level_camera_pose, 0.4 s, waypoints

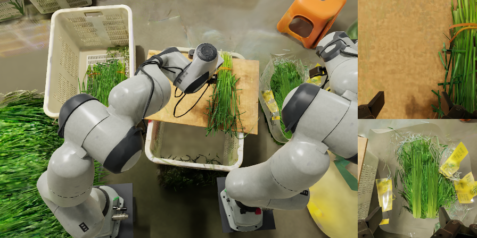R 617 986 533, -2 98 20, 100 1 7, 88. L 88 1048 527, 2 99 17, 100 -1 -6, 87. Camera 1526, 0 95 32, 100 0 0
R654747383498598520600501507088 L522762382502599517600499494087

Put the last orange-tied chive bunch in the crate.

R654747383498598520600501507087 L553766379501598518600500493087
